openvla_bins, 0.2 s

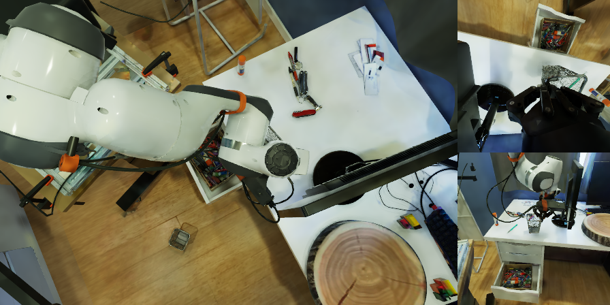R 131 18 926, 7 1 100, -63 -78 6, 6. Camera 1038, 0 -21 -98

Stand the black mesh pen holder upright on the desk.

135 128 135 128 128 128 0
